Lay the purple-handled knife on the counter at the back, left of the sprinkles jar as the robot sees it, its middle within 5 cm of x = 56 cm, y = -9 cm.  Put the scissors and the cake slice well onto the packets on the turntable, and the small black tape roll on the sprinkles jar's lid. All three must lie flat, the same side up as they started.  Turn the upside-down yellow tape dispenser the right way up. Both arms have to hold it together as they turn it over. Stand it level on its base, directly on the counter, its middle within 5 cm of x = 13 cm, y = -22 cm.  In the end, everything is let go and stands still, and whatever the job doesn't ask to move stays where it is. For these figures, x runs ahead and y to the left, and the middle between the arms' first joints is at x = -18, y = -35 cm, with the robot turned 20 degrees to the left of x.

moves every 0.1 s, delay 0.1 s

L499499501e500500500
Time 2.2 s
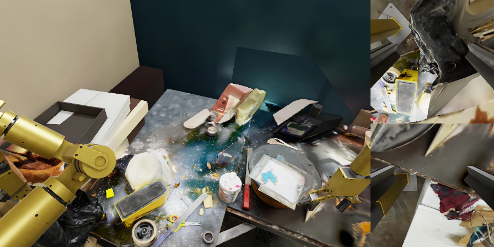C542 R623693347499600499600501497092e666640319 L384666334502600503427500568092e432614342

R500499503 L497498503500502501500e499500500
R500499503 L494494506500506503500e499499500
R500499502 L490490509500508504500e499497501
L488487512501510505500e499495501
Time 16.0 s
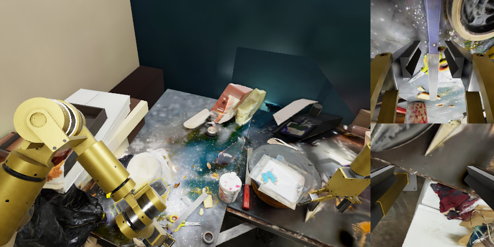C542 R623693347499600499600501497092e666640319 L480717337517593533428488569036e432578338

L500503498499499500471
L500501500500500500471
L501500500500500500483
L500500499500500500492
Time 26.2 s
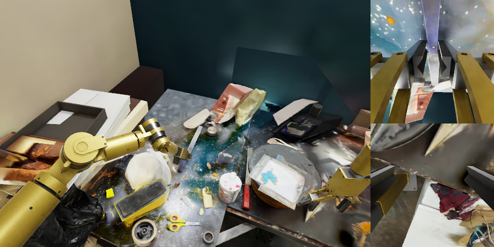C542 R623693347499600499600501497092e666640319 L498716432523580555408500539021e423617346

L500500499500500500519
hold
hold
hold
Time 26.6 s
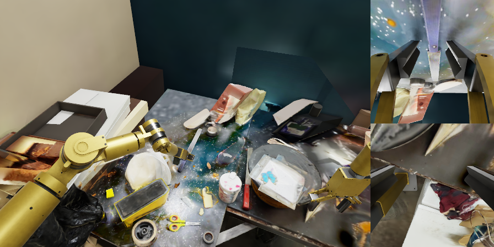C542 R623693347499600499600501497092e666640319 L498716432523580555408500539041e423616346

hold
L500494498
L499488497
L500475491500501500540
L500466484500501500540
L503460478501502500537
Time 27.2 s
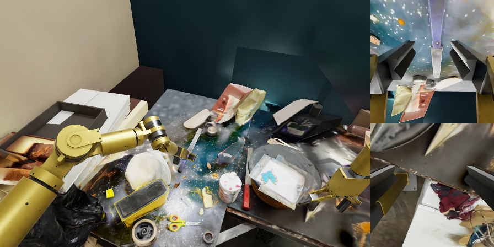C542 R623693347499600499600501497092e666640319 L498708427524581554408501539072e420606347

L506458472501503500518
L509460467501504500507
L510464465501504500500
L510468462501505501500
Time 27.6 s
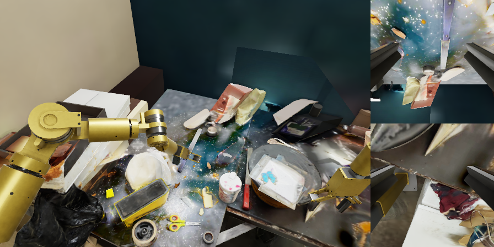C542 R623693347499600499600501497092e666640319 L501693412526581553410501543089e417589347

L510470461501505500500
L507480474501504500500
L503490488
L501495492500502500500
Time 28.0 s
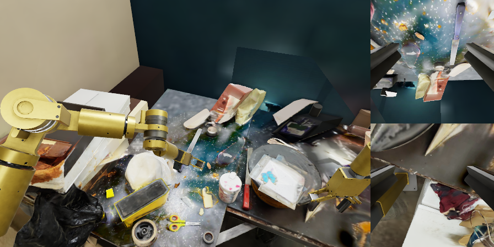C542 R623693347499600499600501497092e666640319 L503685400528580553412500547089e417578345

L501496493
L501496494e504489495
L501497495e505488494
L500497496
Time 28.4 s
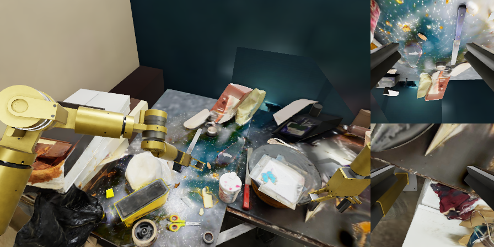C542 R623693347499600499600501497092e666640319 L504684398529580552413500548089e417575344

L501497495500501500500
L501497496
L501498497
L501498497500501500500
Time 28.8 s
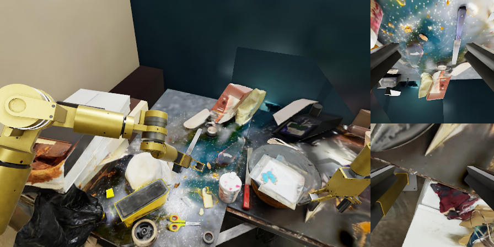C542 R623693347499600499600501497092e666640319 L504683396530580552413500549089e417573343

L500498497
L500499497
L501499497e503494496
L501498497e503493496
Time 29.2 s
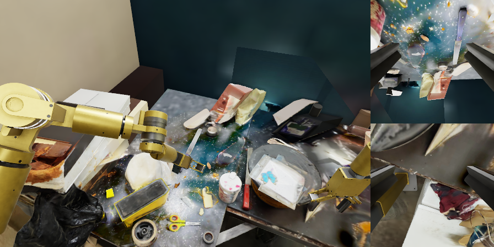C542 R623693347499600499600501497092e666640319 L504682395530580552413501550089e417572342

L500498498
L500499499500501500500
L500499498
L500499498
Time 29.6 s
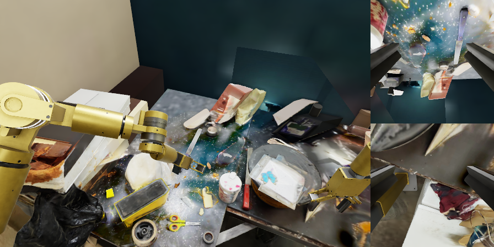C542 R623693347499600499600501497092e666640319 L504682394530580551414500551089e417571342

L501498498
L501499498
L500499498
L500499498
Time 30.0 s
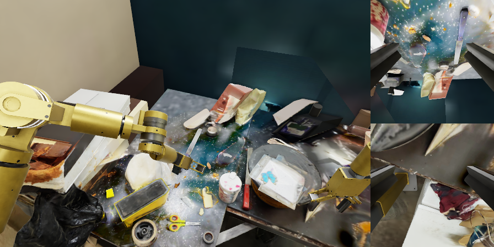C542 R623693347499600499600501497092e666640319 L504682393531580551414500551089e417570341

L501499498500501500500
hold
hold
hold
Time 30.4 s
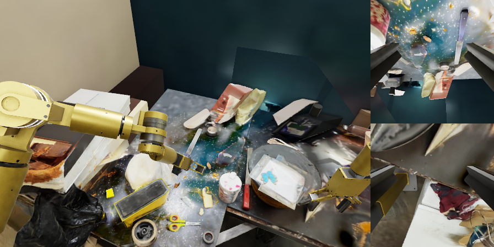C542 R623693347499600499600501497092e666640319 L504682392531580551414500551089e417570341

hold
L501498502501500500500e501498499
L504493507503501498500e501495497
L509487513506502496500e501492496
L512481517509503494500e503489494
L517477517510505493500e503485491
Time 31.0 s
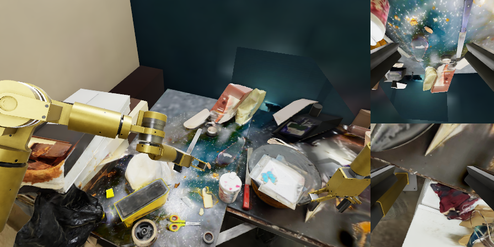C542 R623693347499600499600501497092e666640319 L509676397538573556415502553089e418567339

L519474514510507493500e504482489
L520473507509510493500e504480487
L518476499507512494500e503478485
L514482489504513496500e504477483
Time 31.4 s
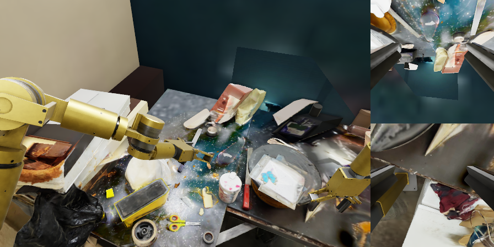C542 R623693347499600499600501497092e666640319 L518665400554561558424506565089e419559334

L507490479501515499500e504476481
L495500472498515502500e504476479
L482509468495514506500e504477478
L468518465493513511500e504478478
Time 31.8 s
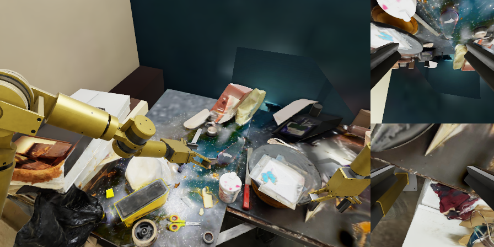C542 R623693347499600499600501497092e666640319 L517665387565564541441508580089e420550326

L453522466492509514500e504480477
L440524468491506516500e504481477
L431523472490503518500e503483478
L426519477491499519500e503485480
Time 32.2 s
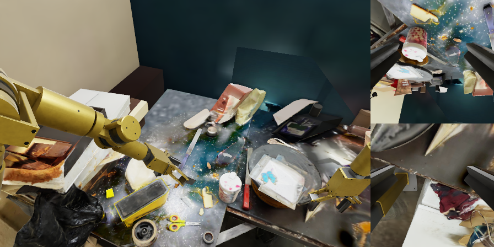C542 R623693347499600499600501497092e666640319 L492676373550583524447508584089e422542317

L426514480493499518500e502487481
L431508484494497516500e502490484
L441504488495496514500e502492486
L457501492497497510500e501494490
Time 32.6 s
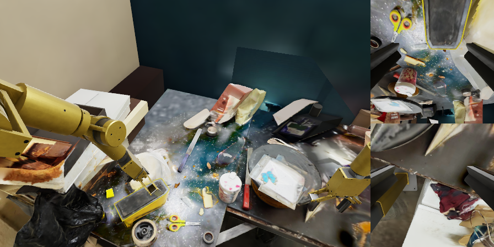C542 R623693347499600499600501497092e666640319 L462681365527595516443502582089e422537310

L475500496499498506500e501497494
L491499499e501499497
hold
hold
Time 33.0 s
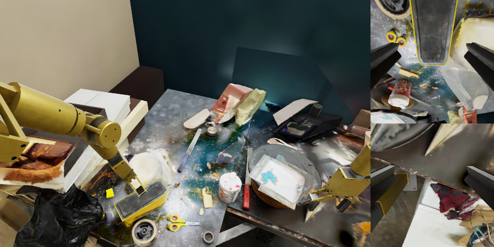C542 R623693347499600499600501497092e665640319 L456681364522596516441500581089e423536308

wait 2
R498494499
R495487499
R488477499500500500466
R483470498501500500466e490475518
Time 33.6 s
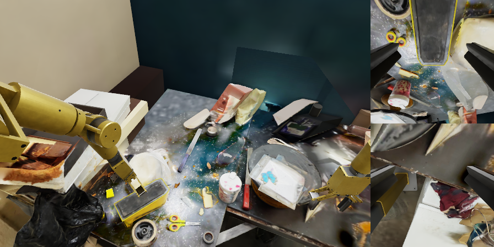C542 R622688347500600498600499495081e663637322 L456681364522596516441500581089e423536308

R478467499501499501477e490470519
R483465499
R477465498
R474466497
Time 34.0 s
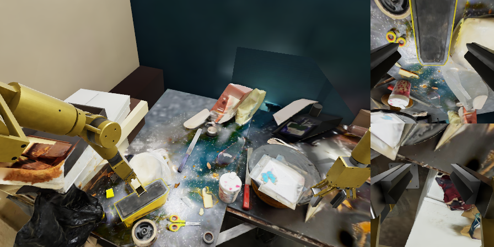C542 R613674345500600498600500495057e656627331 L456681364522596516441500581089e423536308

R473466497e482465517
R473466497
R472465496
R468466495e474464513
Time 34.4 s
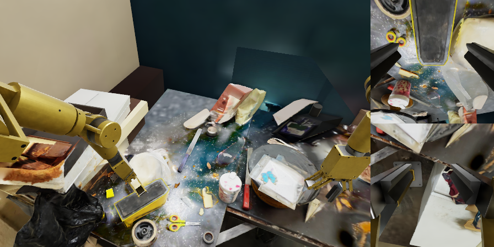C542 R602661343500600498600500495057e647615337 L456681364522596516441500581089e423536308

R481480497
R495493500
hold
hold
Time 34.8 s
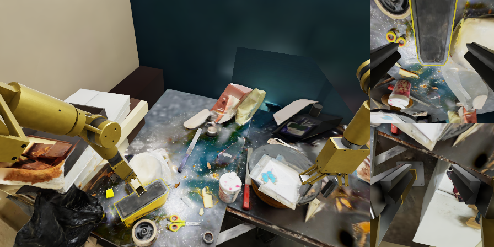C542 R597655342500600499600500496057e641609340 L456681364522596516441500581089e423536308

R495502500e498500501
R479507500498500501500e490502502
R460515499495501503500e480504505
R443524498494502503500e470505506
R432532497494503501500e461505506
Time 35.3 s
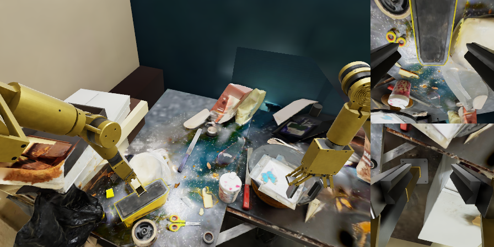C542 R581662343496600494600504494057e634610342 L456681364522596516441500581089e423536308

R427541497495503499500e454505505
R427550500498503498500e450504502
R431558504503504497500e449504499
R439563510507504495500e447502496
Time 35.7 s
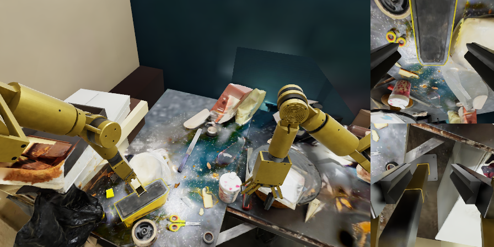C542 R553680344496600491599503487057e617612343 L456681364522596516441500581089e423536308

R448562517510502494500e447500493
R456557525513501495500e450499490
R463548531516499496500e456498489
R470537534517497497500e462497488
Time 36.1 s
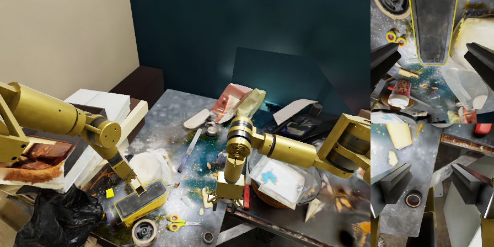C542 R531708357504599512598499482057e595612340 L456681364522596516441500581089e423536308

R475525531515497498500e469497489
R481515526512497499500e477497491
R488506515507497500500e487498495
R496501505e495499498
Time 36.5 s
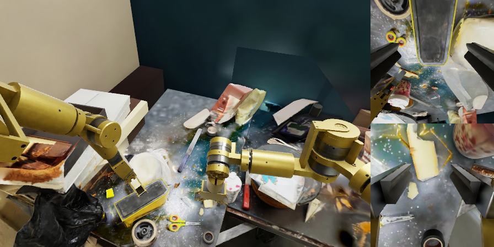C542 R523716368504596529599500486057e585611337 L456681364522596516441500581089e423536308

hold
hold
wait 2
R499501501
R499502501500501500500
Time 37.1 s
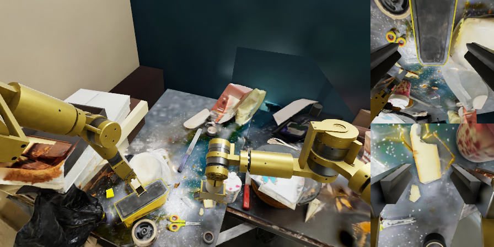C542 R523716369504595529599500486057e584611337 L456681364522596516441500581089e423536308

R499502501
R499502501
R499503500
R500503500
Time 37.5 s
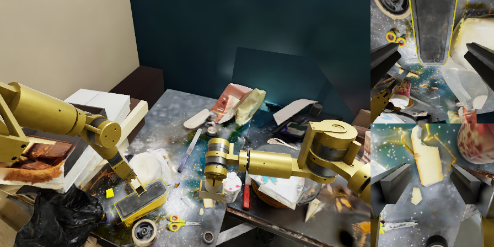C542 R522716370504595530599500485057e583611337 L456681364522596516441500581089e423536308

R500502500500501500500
R499502500
R499502500e498508498
R499502500e499509498
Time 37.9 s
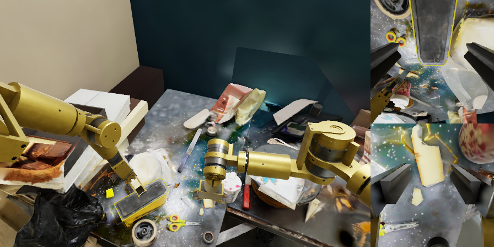C542 R522717370505595530599500484057e583612336 L456681364522596516441500581089e423536308

R499504499499501500500
R500503500
R499502500
R499502500
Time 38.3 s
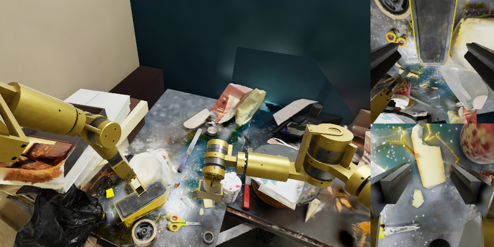C542 R522718370505595530599500483057e583614336 L456681364522596516441500581089e423536308

R499502500
R500502500
R500503500
R500503500
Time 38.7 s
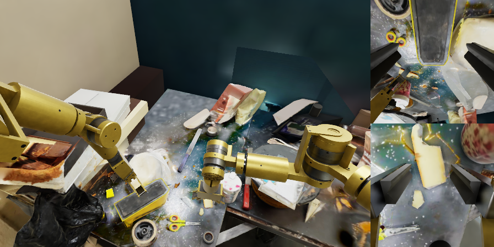C542 R521719371505595529599500483057e582615336 L456681364522596516441500581089e423536308

R500503499
R500502499e500508499
R500502500e500509499
R500504498
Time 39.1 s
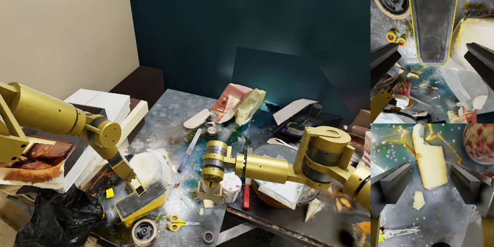C542 R521719371505595530599500484057e582616335 L456681364522596516441500581089e423536308

R501503499
R500503500
R500503500
R500500500
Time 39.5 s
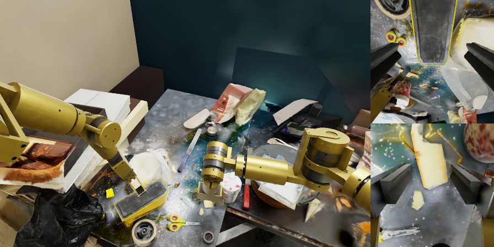C542 R521720370505595529599500484057e582617335 L456681364522596516441500581089e423536308

R500500500
R501500499
R501499499
hold
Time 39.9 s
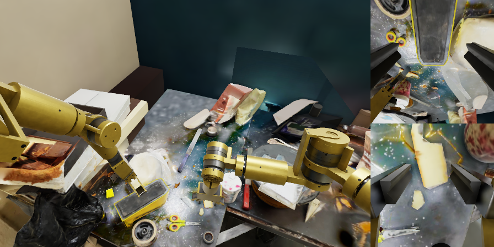C542 R521720370505595529599500484057e582617335 L456681364522596516441500581089e423536308

R500497500
R500494500
R500496500500500500472
R500499501500500500472
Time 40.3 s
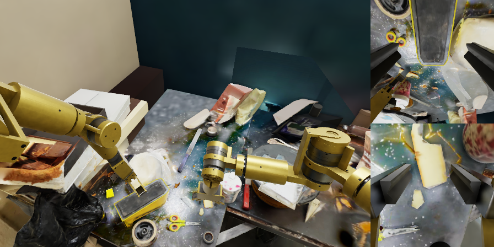C542 R521719370505595530599500484047e582617335 L456681364522596516441500581089e423536308

R501500500500500500483
R500500500500500500491
R500500501500500500493
R500500500500500500493
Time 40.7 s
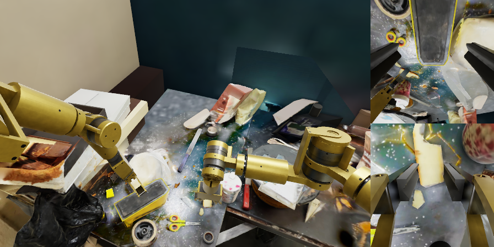C542 R521719371505595530599500484036e583616336 L456681364522596516441500581089e423536308

R501500500500500500493
R501492499500500500504
R501484498
R502470498
R503460498
R503456499
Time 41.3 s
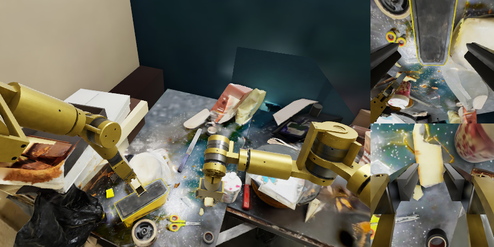C542 R522708369506595529599499484036e584610337 L456681364522596516441500581089e423536308

R503456498
R503456497
R504456496
R504455496
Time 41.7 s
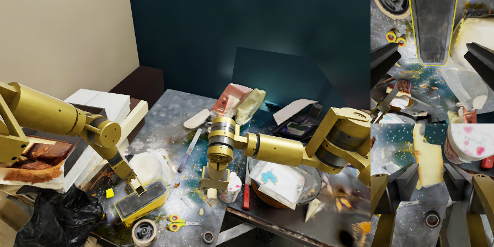C542 R524689366506595529599499484036e586599338 L456681364522596516441500581089e423536308

R504455496
R505455495
R505456494
R502474498
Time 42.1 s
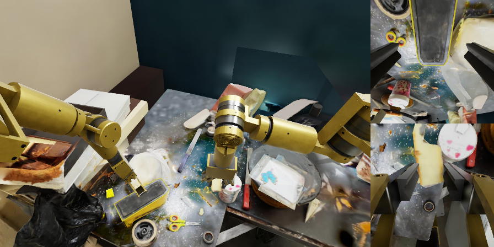C542 R526671363506595529599499484036e587590337 L456681364522596516441500581089e423536308

R500492501
hold
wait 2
R507501505500502500500e506500502
R527503516501508500500e521498507
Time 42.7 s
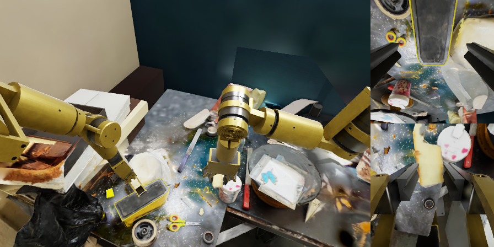C542 R527669364505595530599500483036e591587338 L456681364522596516441500581089e423536308

R554505527502515500500e542497512
R577508532502520500500e560496514
R594512529501524500500e572496510
R602515520500525500500e577497504
